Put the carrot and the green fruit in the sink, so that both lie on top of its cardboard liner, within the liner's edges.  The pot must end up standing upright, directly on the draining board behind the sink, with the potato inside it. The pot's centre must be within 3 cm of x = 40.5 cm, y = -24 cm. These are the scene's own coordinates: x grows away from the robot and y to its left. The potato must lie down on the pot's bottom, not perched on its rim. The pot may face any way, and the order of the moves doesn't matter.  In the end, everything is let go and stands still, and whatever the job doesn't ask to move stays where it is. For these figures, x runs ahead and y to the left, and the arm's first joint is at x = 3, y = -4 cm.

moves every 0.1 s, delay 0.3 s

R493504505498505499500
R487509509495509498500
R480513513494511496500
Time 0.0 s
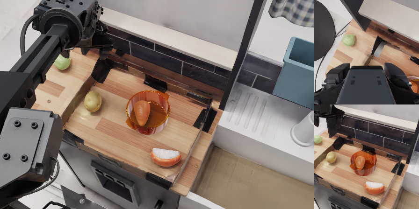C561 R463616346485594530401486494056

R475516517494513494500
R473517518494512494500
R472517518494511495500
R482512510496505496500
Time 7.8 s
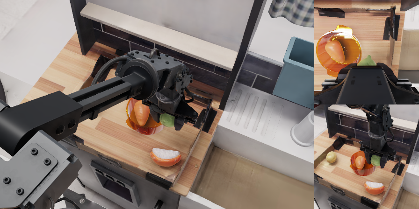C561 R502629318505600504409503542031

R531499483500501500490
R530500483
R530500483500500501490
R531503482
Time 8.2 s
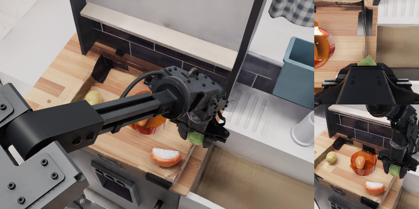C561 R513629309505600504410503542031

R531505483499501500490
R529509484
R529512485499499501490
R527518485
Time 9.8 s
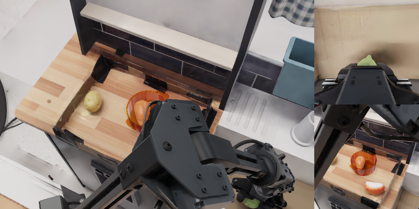C561 R540660290500600500411500545031

R505509503
R506507503
R505506503
R504506503
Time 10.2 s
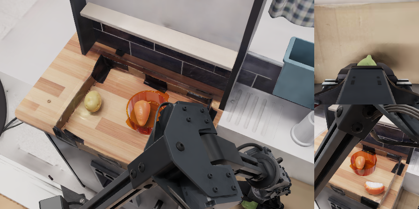C561 R540664290501600500411500545031

R505506503
R505504504
R505500504500498499516
R506499504500498498516
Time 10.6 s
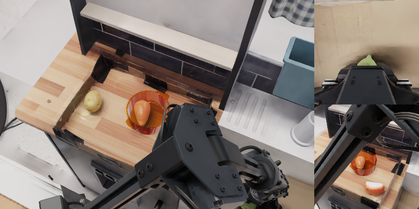C561 R540667290501600500411500545031

R505499503500498498513
R504499504
R504499504
R503499503
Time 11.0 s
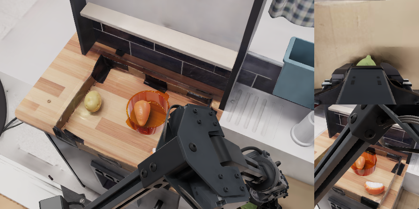C561 R541667290501600500411501545044

R502500502
R502500501
hold
hold
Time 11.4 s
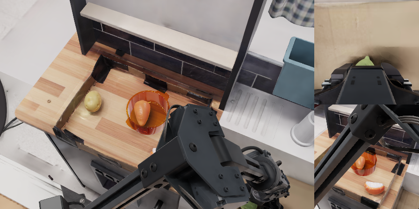C561 R541667290502600500410502545046

hold
R498491500
R495484499499500502500
R496469499
R499454500500499501500
R498446503501496501500
R493446506501493504500
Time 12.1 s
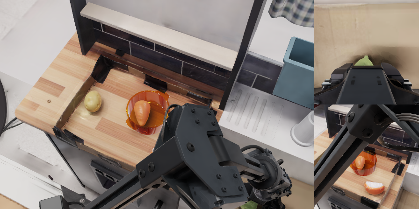C561 R542664290501600499410501544046

R488451512502493504500
R484457518503493503500
R481466521503493503500
R479474521502494503500
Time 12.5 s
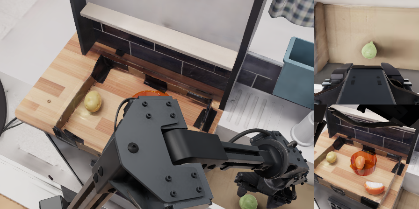C561 R539646289494600498407496537046

R476480522502494503493
R474483523502494504494
R471488523502495504500
R470491523502495504500
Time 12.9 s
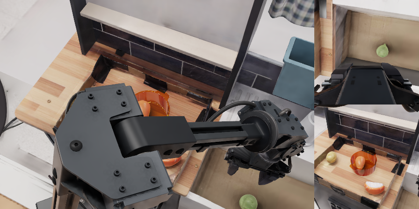C561 R533633297491600499404491528045

R468493523502495504500
R469494523502496504500
R469496523501496504500
R469496523501496504500
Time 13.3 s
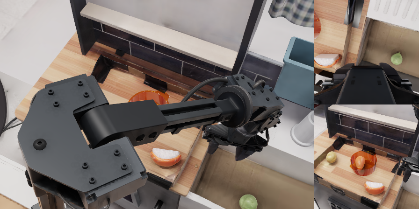C561 R523629305486599500403486518041

R468496523501496504500
R468497522501496504500
R468497521502496504500
R468497521502497504500
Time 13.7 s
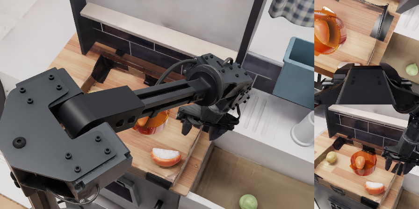C561 R512628314482598500402482512041

R479497512501498503500
R481498510501498502500
R479500512500499503500
R479500512501498503500
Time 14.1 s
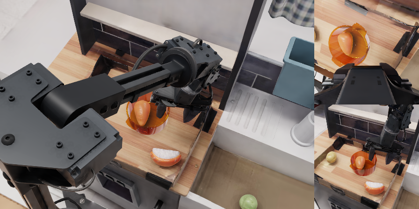C561 R502628322478598501403478506041

R486500508
R489503505
R489505504500500502500
R489505504
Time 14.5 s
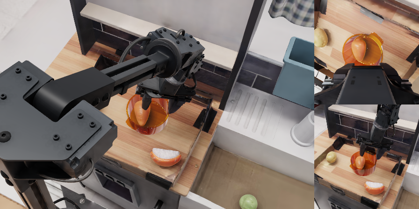C561 R496627326476597501403476502041

R490505504
R490506504
R490506503
R490506503
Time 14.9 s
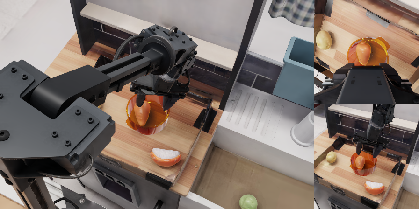C561 R494628328476597502403476500041

R492505502500501502500
R494503500
R495502499
R495501500
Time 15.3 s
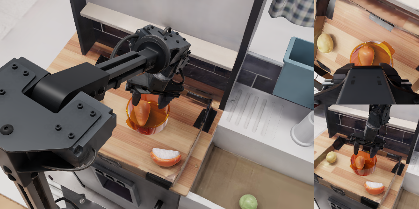C561 R491630329475597502403475500041

R496501500
R496501499
R497501499
hold
hold
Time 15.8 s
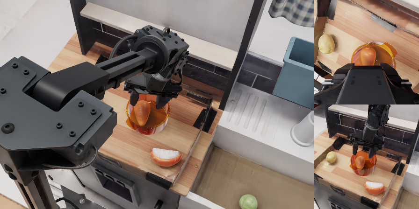C561 R491630329475597502403475500041

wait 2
R499508500500499500500
R498515500
R498512499
R499510499
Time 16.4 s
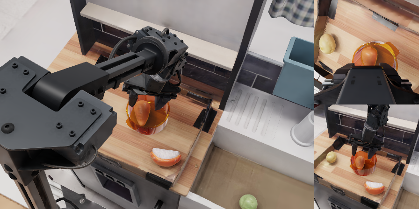C561 R490631329474597502403474501041

R499511499500499499500
R498510499
R498509499500498498500
R499508500500499496500
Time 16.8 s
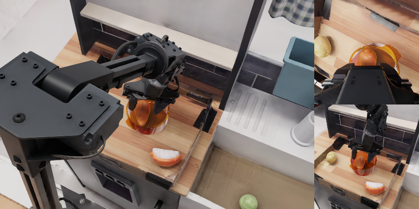C561 R490635329474597502403474503041

R499506499499499496500
R501505499499498491500
R504506500500498486500
R502505500500497484500
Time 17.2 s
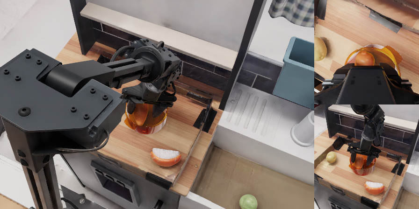C561 R489639330477597503403477502041

R503504500500498483500
R501501501500498490460
R500497502501498497460
R502497501501499499471
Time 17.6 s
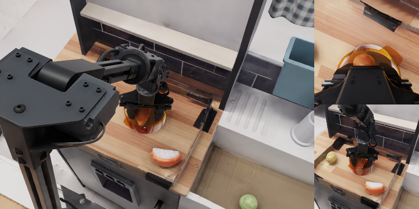C561 R489643329496600500400496503041

R502497500501499499472
R502497500500499499473
R502497501500499499473
R502498501
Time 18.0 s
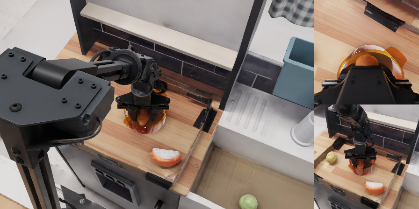C561 R489643329500600500400500502028

R501499500
R501499500
hold
hold
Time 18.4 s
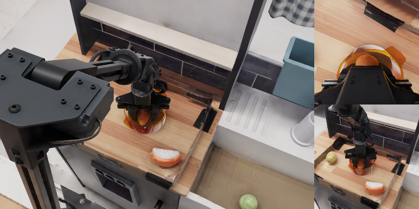C561 R489643329501600500400501501027

hold
R501490501
R501482502
R502469502501499499490
R502460502502498499490
R512465496502495499490
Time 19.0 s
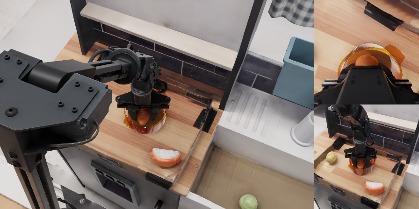C561 R489641329501600499400501501027

R521474490501492499490
R528488484501495500490
R531497482501497500490
R531502481500497500490
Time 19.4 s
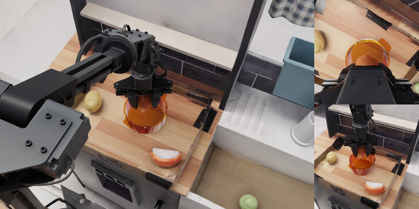C561 R491628328501600500400501494027

R530504480500497500490
R531504481500497500490
R531505480500497501490
R531505481500497500490
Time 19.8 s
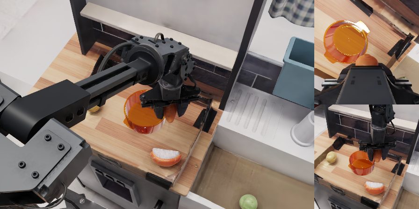C561 R502627321502600501401502485027

R531507481500497501490
R530509482500496501490
R530511481500497501490
R527516482500496501490
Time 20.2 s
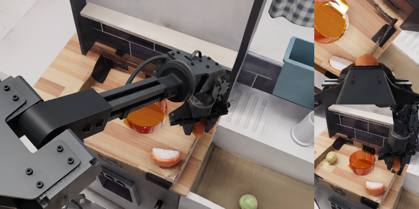C561 R514627313503600501403503477027

R527519482500495500490
R522526485
R519530487500500501490
R513534491
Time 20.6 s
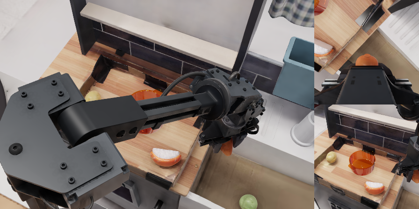C561 R526631306503600501405503468027

R509536493
R505537495
R502538497
R500536498
